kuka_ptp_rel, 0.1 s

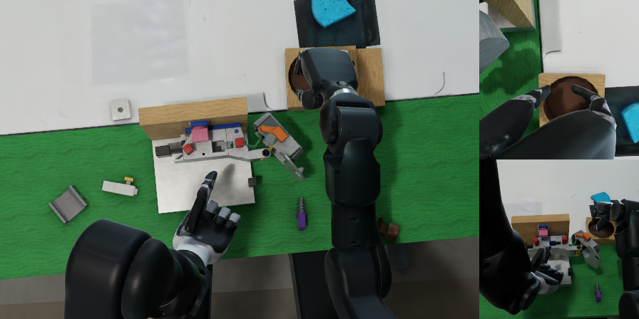R joints -54 4 -16 23 -90 9 62, 583 -94 70, -1 26 -97, 100 -1 -1, 28, tips 6 96 172, 8 142 187, -6 94 121, -25 98 124, -43 98 120. L joints -124 12 -146 -38 99 -16 -34, 420 59 154, 96 -30 0, 1 3 -100, 21, tips 5 116 163, 5 163 167, 14 113 108, 34 116 106, 51 119 104. Camera 306 23 1218, 13 -1 -99, -5 -100 0

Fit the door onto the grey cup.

R: PTP_REL {A1 -1.65, A2 -1.38, A3 -0.88, A4 5.63, A5 1.22, A6 -1.00, A7 -3.70}
R: GRIP(34.1)
L: GRIP(20.2)
